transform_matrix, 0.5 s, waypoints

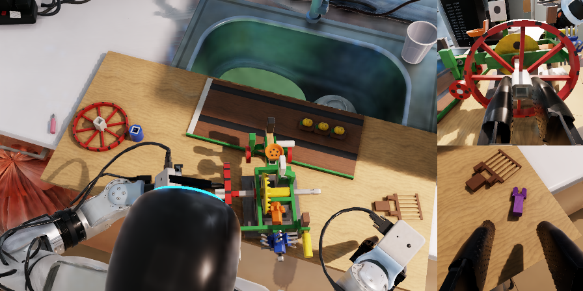R 180 -295 59, 60 -43 -67, -58 -82 0, 44. L 224 0 88, 20 -98 0, -97 -19 -12, 18. Camera -90 -50 860, 47 8 -88, 16 -99 0
right matrix: 0.552 -0.575 0.604 0.180 -0.387 -0.818 -0.426 -0.295 0.739 0.002 -0.674 0.059; gripper: 0.044
left matrix: -0.115 -0.974 0.195 0.224 -0.026 -0.194 -0.981 0.000 0.993 -0.118 -0.003 0.088; gripper: 0.018

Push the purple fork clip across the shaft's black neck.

right matrix: 0.551 -0.575 0.604 0.180 -0.388 -0.818 -0.425 -0.295 0.739 0.000 -0.674 0.059; gripper: 0.045
left matrix: -0.115 -0.974 0.197 0.226 -0.028 -0.195 -0.980 -0.007 0.993 -0.118 -0.004 0.088; gripper: 0.000
